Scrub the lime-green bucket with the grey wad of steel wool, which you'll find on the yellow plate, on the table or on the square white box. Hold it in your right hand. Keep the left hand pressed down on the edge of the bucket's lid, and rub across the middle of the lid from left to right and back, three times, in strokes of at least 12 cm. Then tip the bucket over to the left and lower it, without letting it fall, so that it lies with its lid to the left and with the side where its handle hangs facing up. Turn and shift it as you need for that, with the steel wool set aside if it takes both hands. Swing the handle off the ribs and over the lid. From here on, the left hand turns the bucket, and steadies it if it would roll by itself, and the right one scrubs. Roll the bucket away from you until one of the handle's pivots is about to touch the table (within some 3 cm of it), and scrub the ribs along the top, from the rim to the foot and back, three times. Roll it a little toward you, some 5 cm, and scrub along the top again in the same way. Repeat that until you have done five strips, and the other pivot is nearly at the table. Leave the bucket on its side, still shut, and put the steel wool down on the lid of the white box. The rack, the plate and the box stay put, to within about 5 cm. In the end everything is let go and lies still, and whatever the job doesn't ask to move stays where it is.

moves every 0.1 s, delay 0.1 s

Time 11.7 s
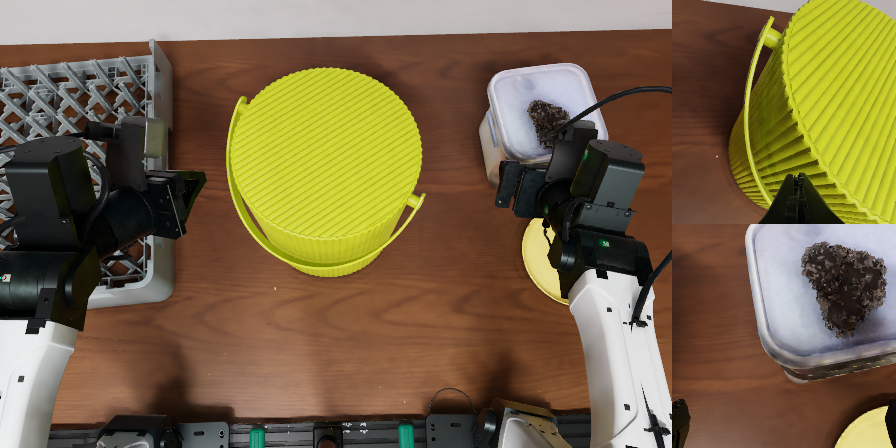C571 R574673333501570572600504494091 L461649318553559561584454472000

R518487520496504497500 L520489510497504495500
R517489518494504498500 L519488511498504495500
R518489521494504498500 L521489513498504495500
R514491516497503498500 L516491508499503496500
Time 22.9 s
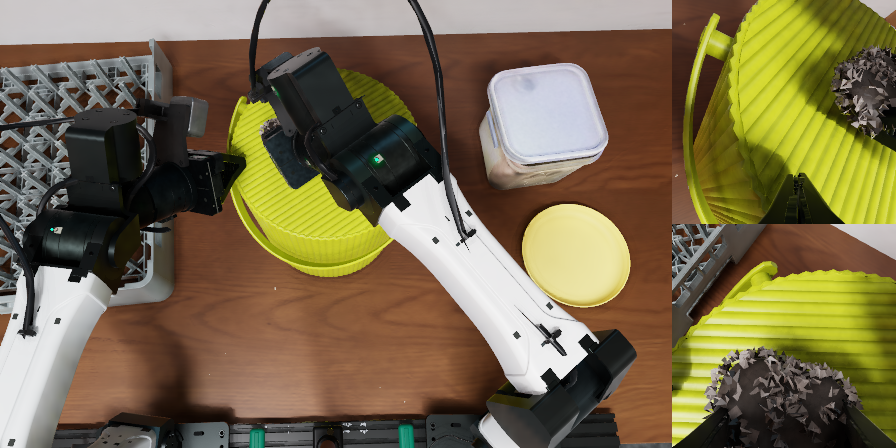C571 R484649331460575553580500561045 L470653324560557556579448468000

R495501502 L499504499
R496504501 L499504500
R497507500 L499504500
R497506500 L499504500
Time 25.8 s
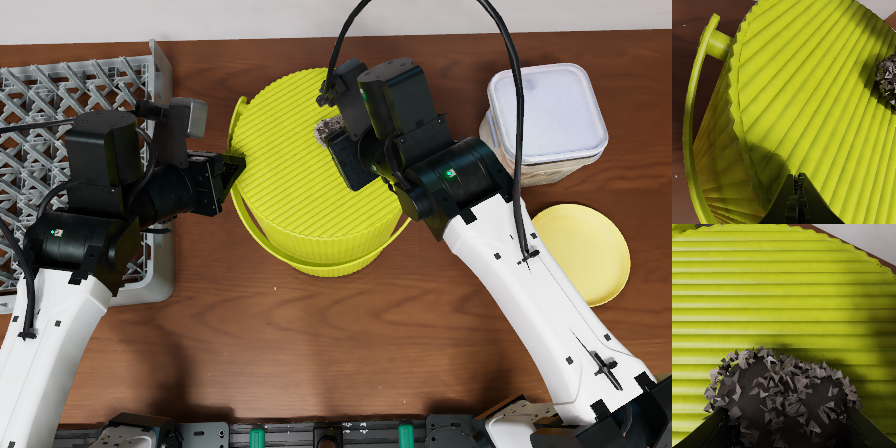C571 R506652333459571557581500558044 L470653324560557557579448468000

R545509495498496498500 L500508500
R546509494497496498500 L500508500
R545509493497496498500 L500508500
R514509492497495498500 L500508500
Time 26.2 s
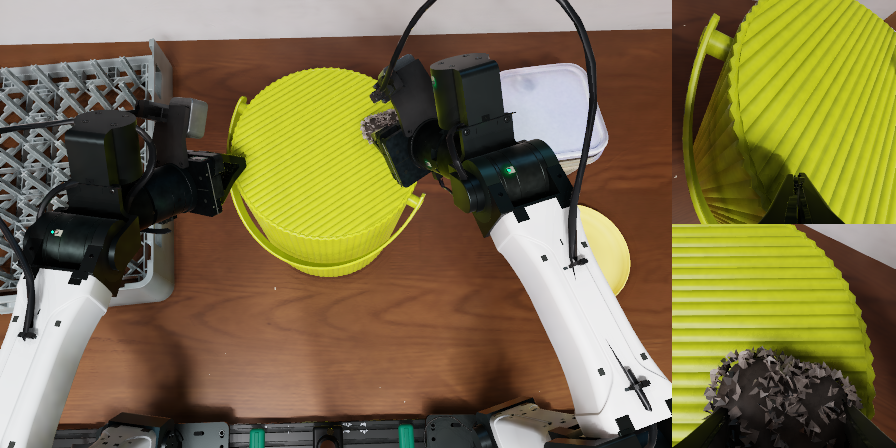C571 R521652335460571558582500557044 L470653324560557557579448468000

R484509492497495498500 L500508500
R464508492497496498500 L500508499
R470508493497497499500 L500508500
R470509497496500500500 L500508500
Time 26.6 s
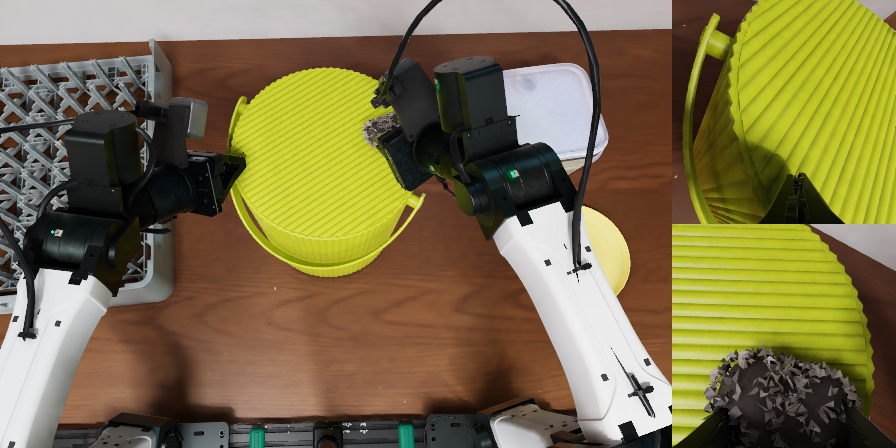C571 R514652332459572556579498561044 L470653324560557557579448468000

R467508501496501500500 L500508500
R458508501496501500500 L500508500
R470509501496501500500 L500508500
R472509501496502500500 L500508500
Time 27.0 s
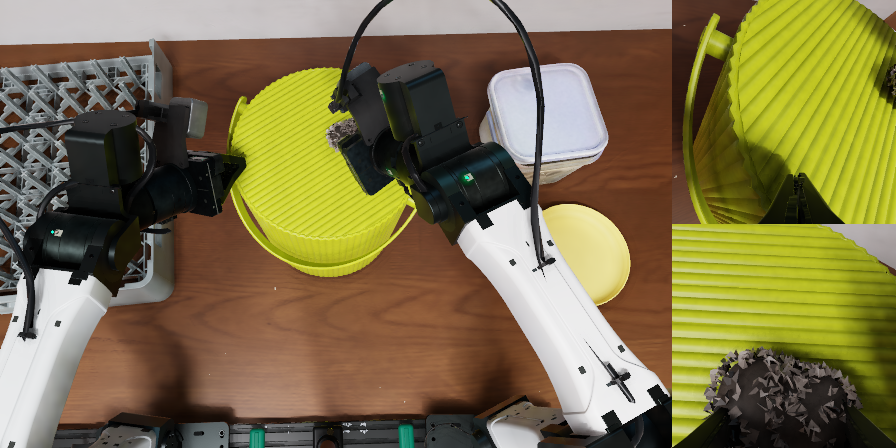C571 R503652332458572556579498562044 L470653324560557557579448468000

R467508501496502500500 L500508500
R457508501496501500500 L500508500
R470509501496501500500 L500508500
R471509501497502499500 L500508500
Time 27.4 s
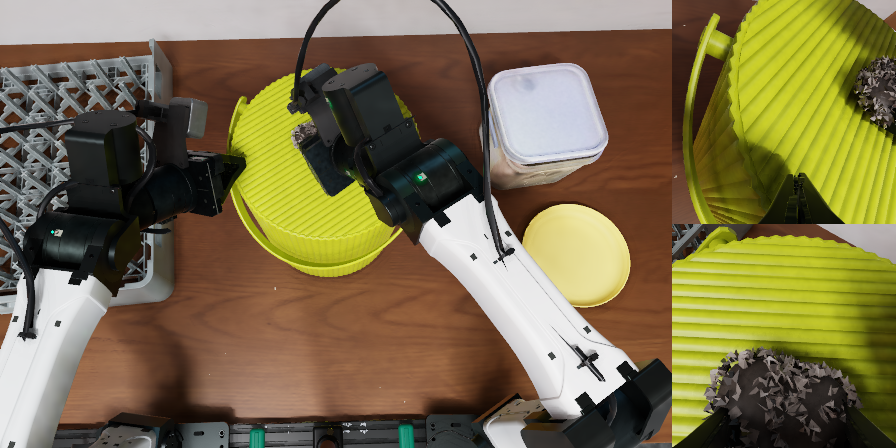C571 R492652331458572556579498562044 L470653324560557557579448468000

R467508501497502499500 L500508500
R457508500497501499500 L500508500
R471509500496501499500 L500508500
R503509500496502499500 L500508500
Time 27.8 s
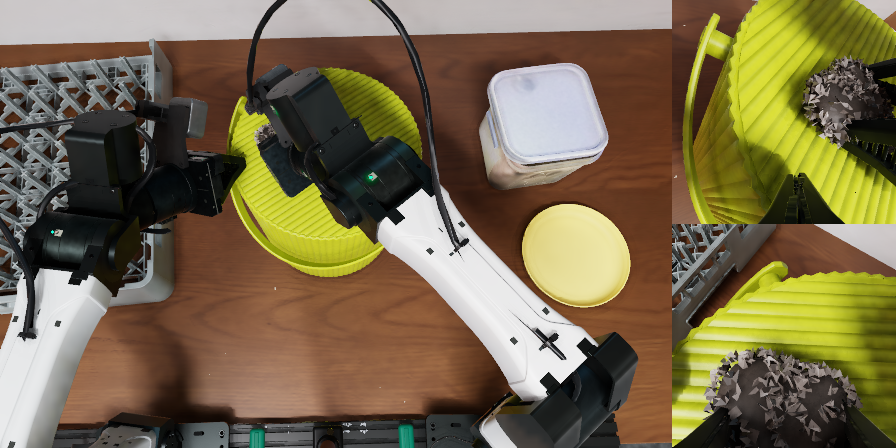C571 R479652331457571556579498562044 L470653324560557557579448468000

R529509501496502499500 L500508500
R541509499497501498500 L500508500
R537508499497500498500 L500508500
R537509499497499497500 L500508500
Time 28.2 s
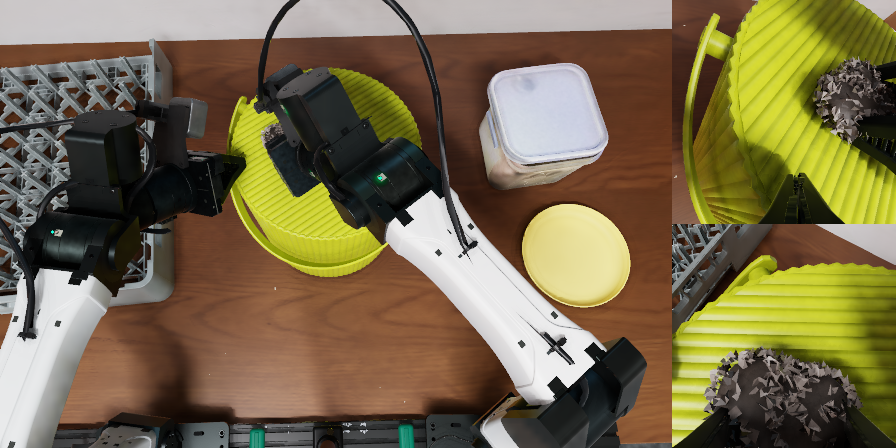C571 R488652332459571557581500559044 L470653324560557557579448468000

R538509498497497497500 L500508500
R547508498498498497500 L500508500
R535509498498498497500 L500508500
R534509496498497497500 L500508500
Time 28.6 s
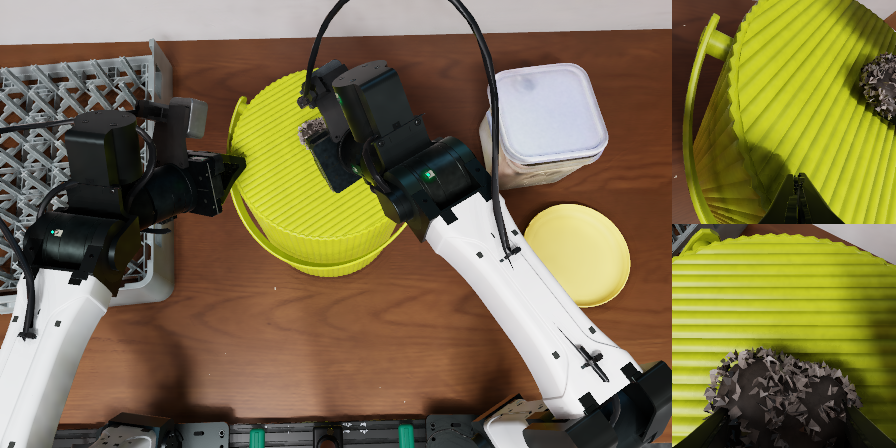C571 R500652333459571557582500558044 L470653324560557557579448468000

R537509496498496497500 L500508500
R547508496498497497500 L500508500
R535509496497497497500 L500508500
R533509494497496498500 L500508500
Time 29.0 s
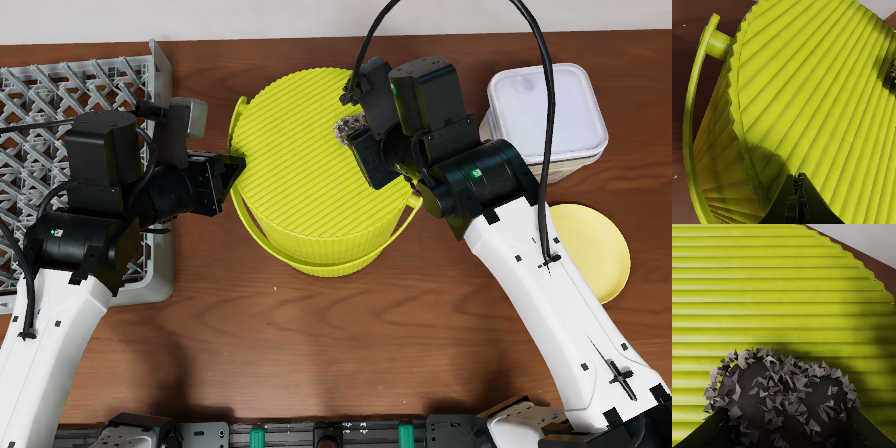C571 R512652334460571558582499557044 L470653324560557557579448468000

R535508493497496498500 L500508500
R545508494497497498500 L500508500
R533508494497496498500 L500508500
R501508493498495498500 L500508500
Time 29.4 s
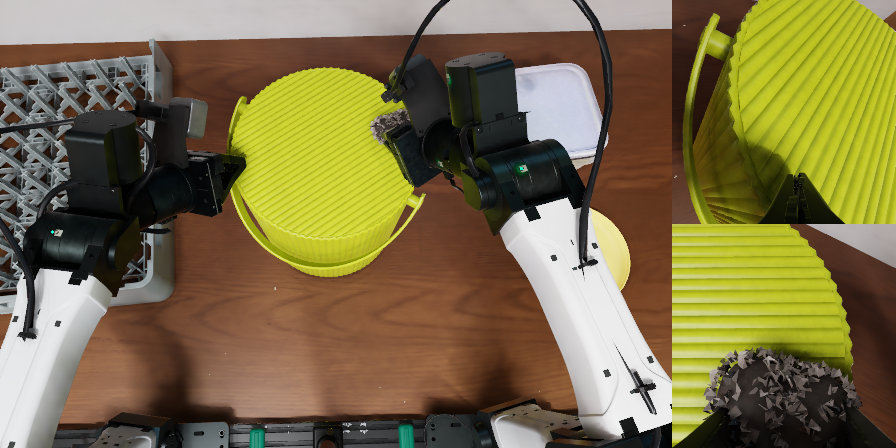C571 R523652335460572557582500557044 L470653324560557557579448468000

R474508492497495498500 L500508500
R462508492497497499500 L500508500
R470508494496498500500 L500508500
R472508499496501500500 L500508500
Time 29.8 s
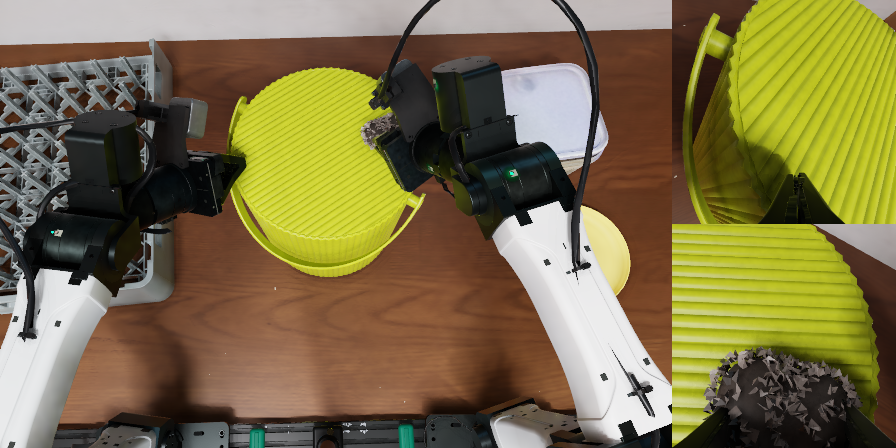C571 R514652332458572556579498562044 L470653324560557557579448468000

R468508501496502500500 L500508500
R458508500497501500500 L500508500
R471509501496502500500 L500508500
R472509501496502500500 L500508500
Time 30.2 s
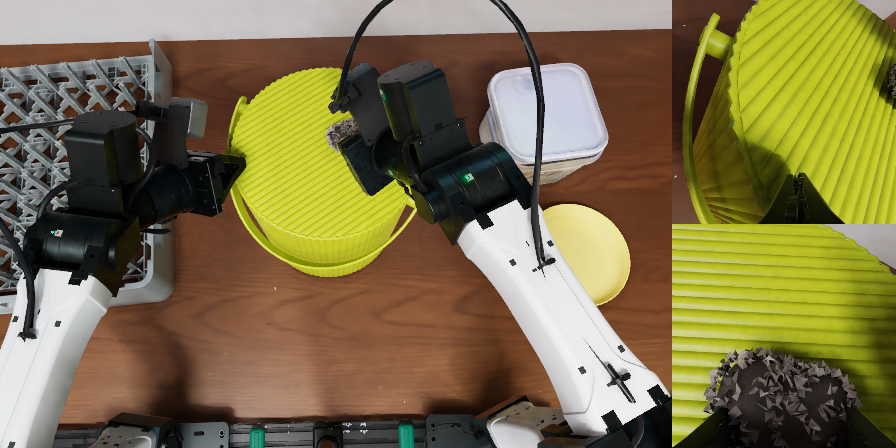C571 R503652331458572556579498562044 L470653324560557557579448468000

R467508502496502500500 L500508500
R457508500496501499500 L500508500
R470509501497501499500 L500508500
R472509501497502499500 L500508500
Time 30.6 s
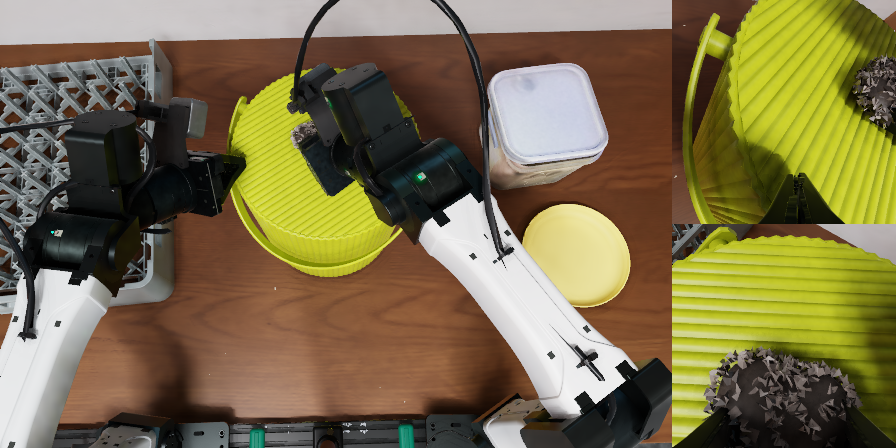C571 R491652331458572556579498562044 L470653324560557557579448468000

R468509501496502499500 L500508500
R457509500496501500500 L500508500
R471508499496501499500 L500508500
R502509500496502499500 L500508500
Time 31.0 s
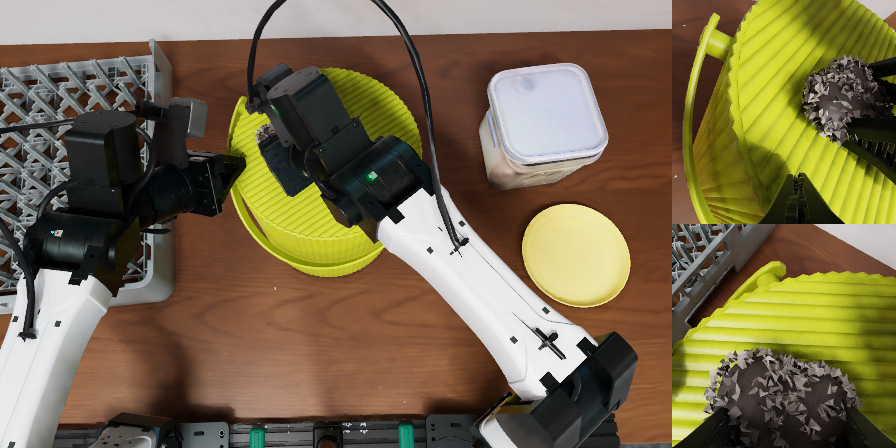C571 R480652331457571556579499562044 L470653324560557557579448468000

R528509501497502499500 L500508500
R541509499497501498500 L500508500
R538508499497501497500 L500508500
R537509499497499497500 L500508500
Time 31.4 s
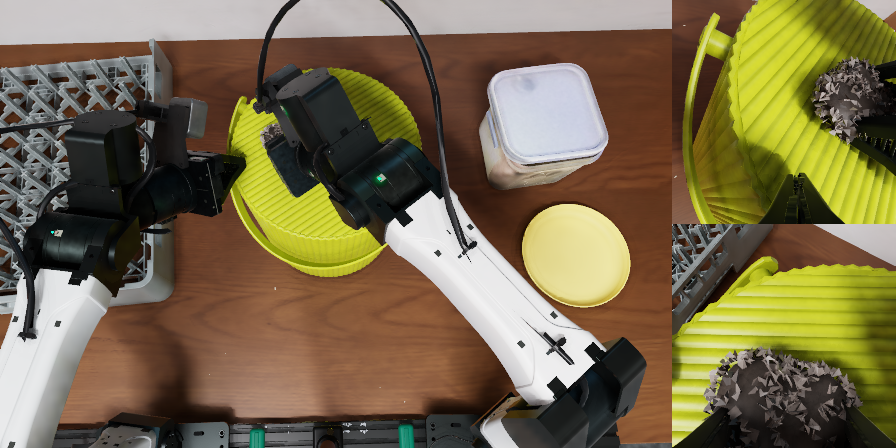C571 R488652332459571557581500559044 L470653324560557557579448468000

R539509497497497497500 L500508500
R548509497497497497500 L500508500
R536509497497497497500 L500508500
R534509495497497497500 L500508500
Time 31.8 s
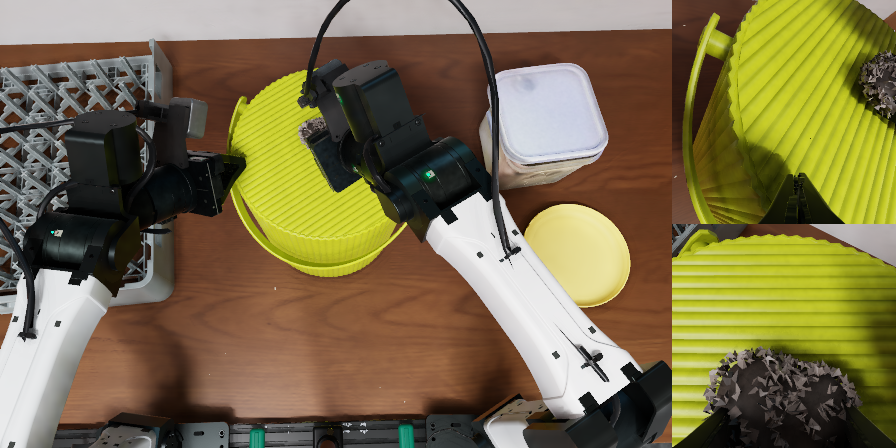C571 R500652333459571557582500558044 L470653324560557557579448468000

R536508494497496497500 L500508500
R546508494497497497500 L500508500
R535508495498497497500 L500508500
R533508494498496498500 L500508500
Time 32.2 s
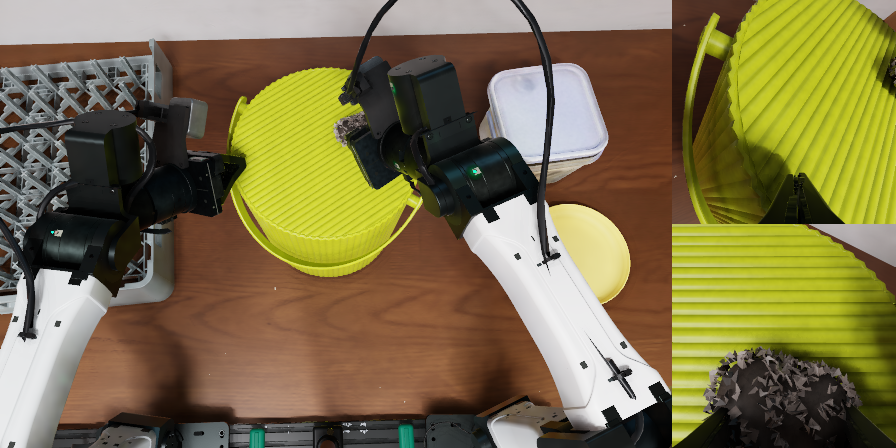C571 R511652334460572557582499558044 L470653324560557557579448468000

R536509493497496498500 L500508500
R545508494497497498500 L500508500
R533508494497497498500 L500508500
R501508493497496498500 L500508500
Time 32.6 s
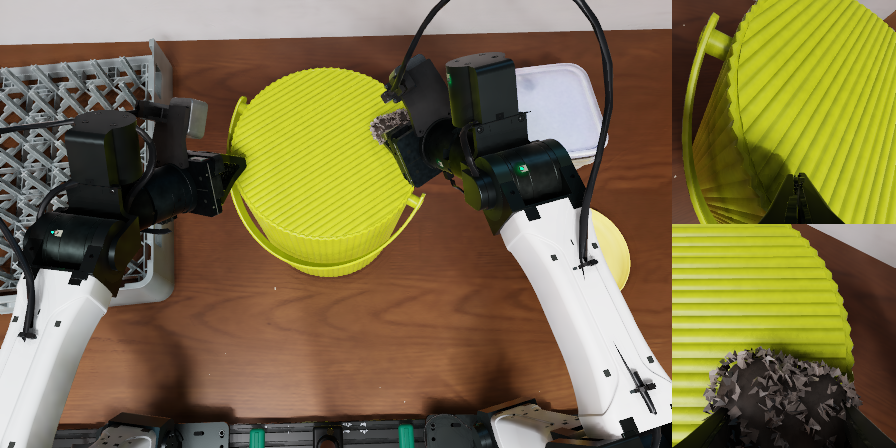C571 R523652335460572557582499557044 L470653323560557557579448468000

R474508492497495499500 L500508500
R464508493497497499500 L500508500
R458508494497498500500 L500508500
R458508498496501500500 L500508500
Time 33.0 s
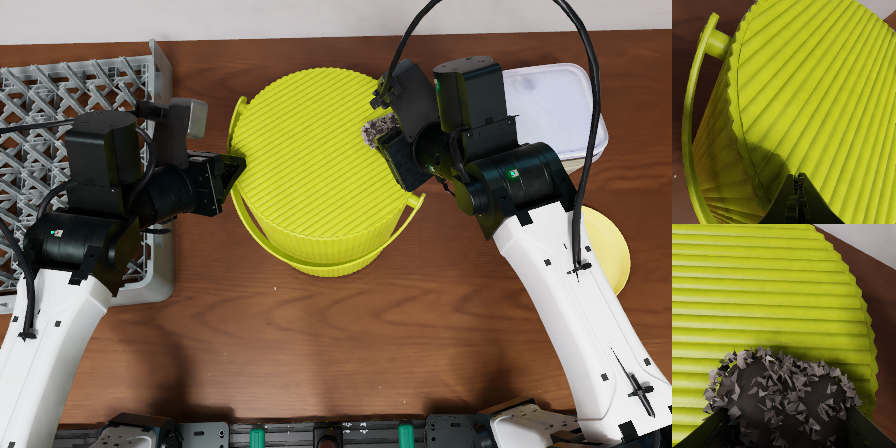C571 R514652332458571556579498562044 L470653323560557557579448468000

R460509500496502500500 L500508500
R459509502496502500500 L500508500
R460509502496503499500 L500508500
R462509501496502499500 L500508500
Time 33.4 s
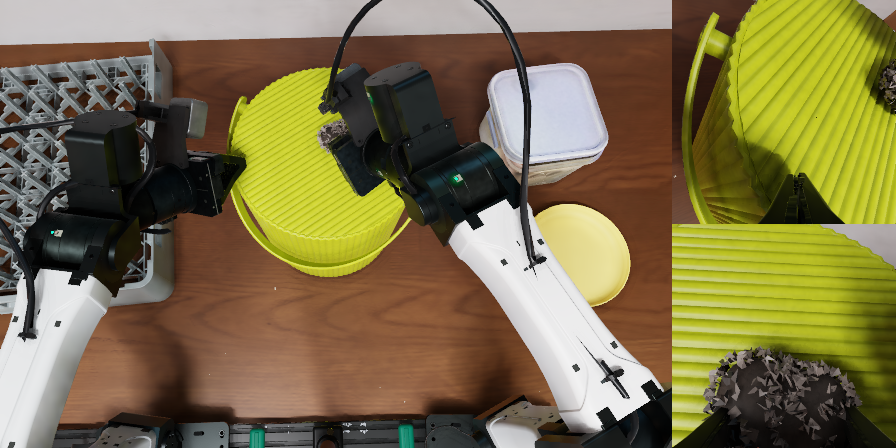C571 R499652332458572556578498562044 L470653323560557557579448468000

R474508501496502499500 L500508500
R479508501496502500500 L500508500
R481507501496502500500 L500508500
R480506500497501499500 L500508500
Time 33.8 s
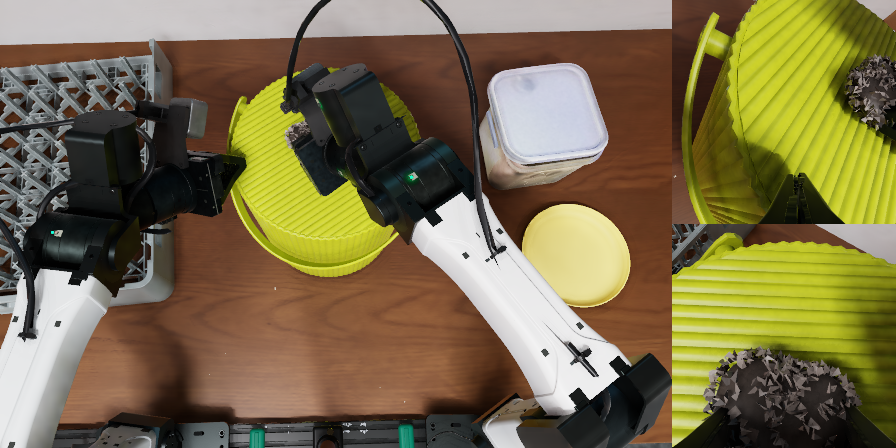C571 R491652332459572556579498561044 L470653323560557557579448468000

R482506500497501499500 L500508500
R486506499497501499500 L500508500
R489506500497501499500 L500508500
R490505499497500499500 L500508500
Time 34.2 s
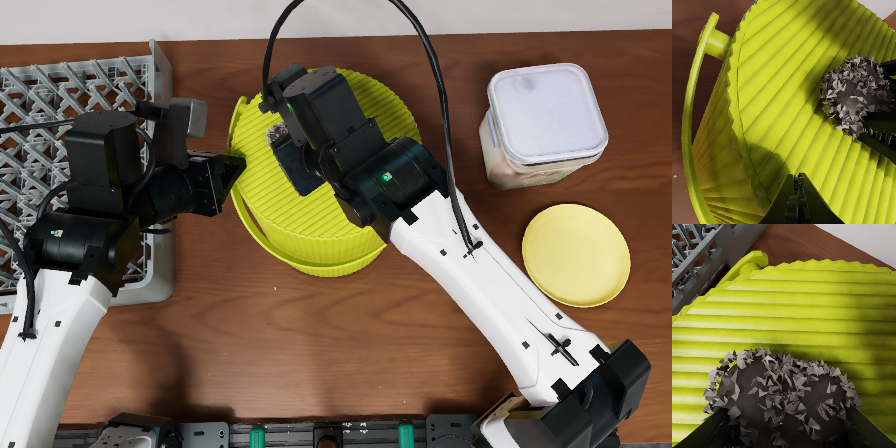C571 R486652331459571556580498560044 L470653323560557557579448468000

R489505500497500499500 L500508500
R489505499497500499500 L500508500
R490505499497500499500 L500508500
R494505499497500499500 L500508500
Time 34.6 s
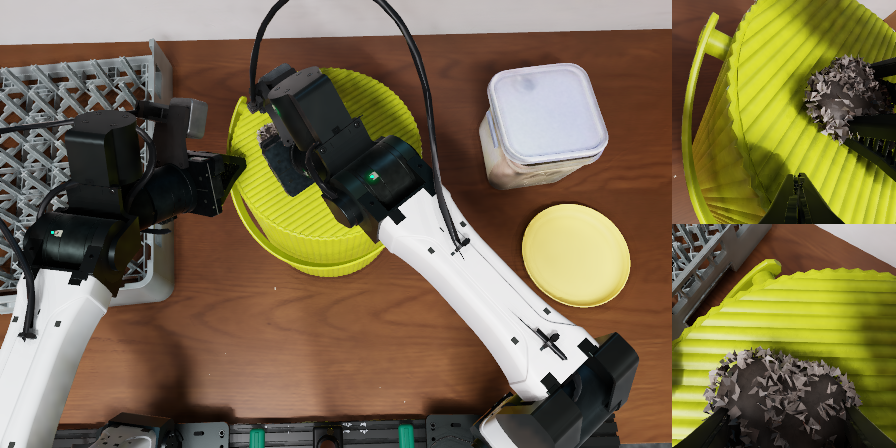C571 R483652331459572556580499560044 L470653323560557557579448468000

R496505500497499499500 L500508500
R497504500 L500508500
R497504500 L500508500
R497504500 L500508500
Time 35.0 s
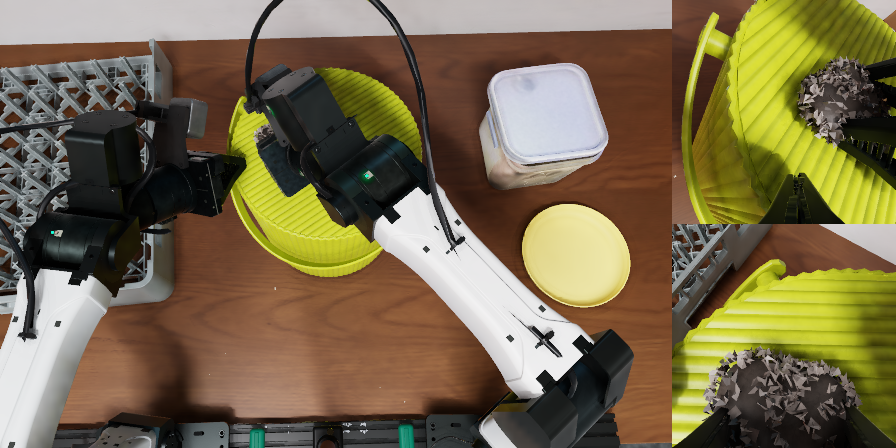C571 R482653331459572556580499560044 L470653323560557557579448468000

R497504500 L500508500
R498504499 L500508500
R499503499 L500508500
R499503499 L500508500
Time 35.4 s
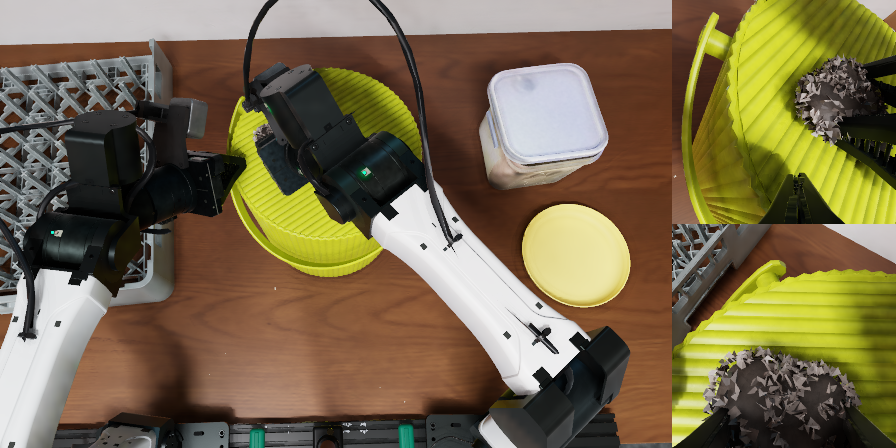C571 R482653332460573555580499560044 L470653323560557557579448468000

R499503499 L500508500
R499503499 L500508500
R499502499 L500508500
R499502499 L500508500
R499502499 L500508500
R500502499 L500508500
R500502499 L500508500
R500502499 L500508500
R500502499 L500508500
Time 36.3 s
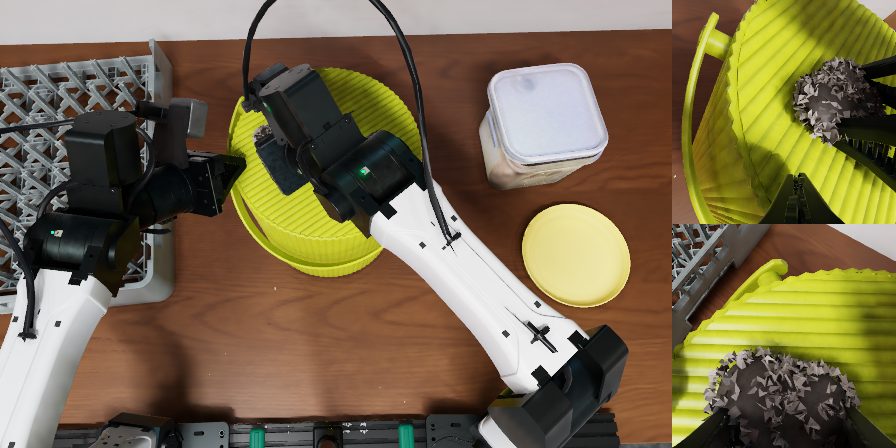C571 R482653331459573555580499560044 L470653323560557557579448468000

L500508500
L500508500
L500508500
L500508500
R510491502 L500508500
R520480505 L500508500
R528476509501502500500 L500508500
R534477515503505501500 L500508500
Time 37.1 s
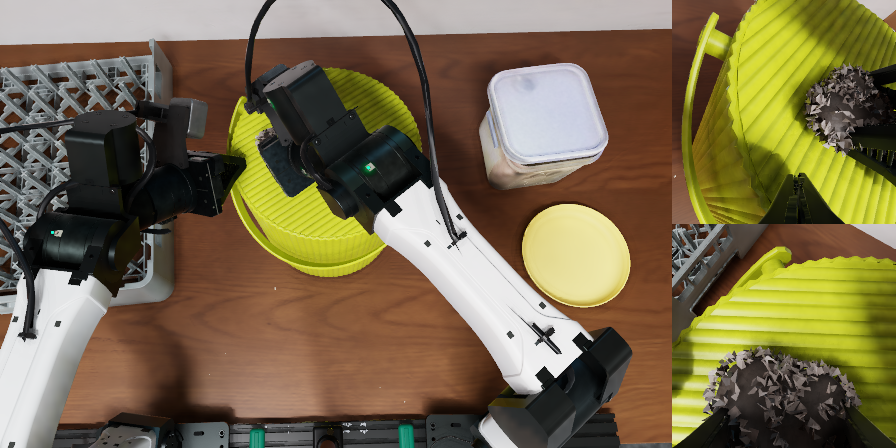C571 R485652330460577550579501561044 L470653323560557557579448468000

R536478517505507501500 L500508500
R538478515506507501500 L500508500
R541479513506508500500 L500499500
R543479511506509500500 L500489500
